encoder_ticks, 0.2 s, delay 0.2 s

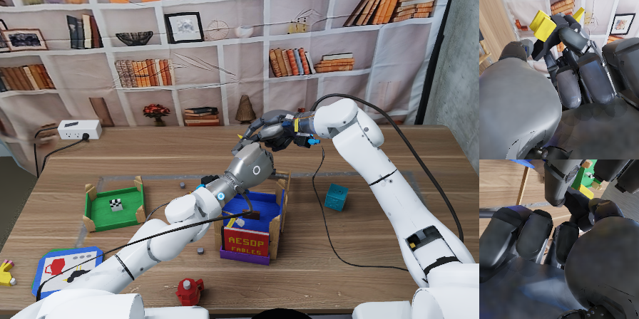R joints -22 -26 -25 -107 -7 -47 50, 593 16 289, -29 76 -59, -87 5 48, 17, tips -57 -150 229, -56 -177 229, -28 -136 138, -7 -141 132, 7 -152 120. L joints 40 43 43 -120 116 0 -1, 579 -6 261, 93 9 -35, 31 -71 64, 18, tips -61 153 219, -61 179 218, -32 148 126, -15 158 120, 5 162 111. Camera -182 47 963, 73 -2 -68, -4 -100 -1
1801,1753,1758,835,1972,1510,2618,17,-57,-150,229,-56,-177,229,-28,-136,138,-7,-141,132,7,-152,120,2503,2534,2534,685,3369,2046,2034,18,-61,153,219,-61,179,218,-32,148,126,-15,158,120,5,162,111

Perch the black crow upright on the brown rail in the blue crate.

1801,1753,1758,835,1972,1510,2618,0,-57,-150,229,-56,-177,229,-28,-136,138,-7,-141,132,7,-152,120,2549,2582,2520,584,3367,2046,1983,22,-61,153,219,-61,179,218,-32,148,125,-15,158,120,5,162,111
